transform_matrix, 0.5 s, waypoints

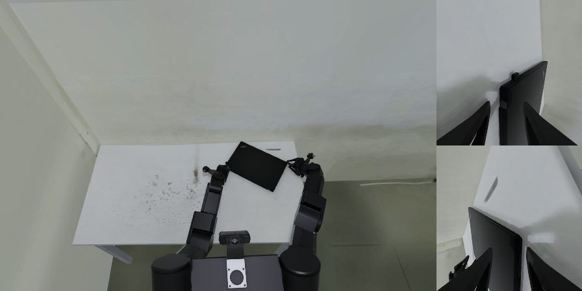R 618 -373 32, 59 60 -54, -29 -47 -84, 39. L 602 -3 28, 75 -35 -57, 49 -30 82, 40. Camera -99 44 1322, 56 -1 -83, -3 -100 -1
right matrix: 0.757 -0.288 0.586 0.618 -0.645 -0.467 0.605 -0.373 0.099 -0.836 -0.539 0.032; gripper: 0.039
left matrix: 0.455 0.486 0.746 0.602 0.889 -0.296 -0.350 -0.003 0.051 0.823 -0.566 0.028; gripper: 0.040

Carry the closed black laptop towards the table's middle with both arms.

right matrix: 0.766 -0.293 0.571 0.622 -0.634 -0.484 0.603 -0.364 0.100 -0.825 -0.557 0.027
left matrix: 0.458 0.482 0.747 0.608 0.888 -0.291 -0.357 -0.013 0.045 0.826 -0.561 0.025
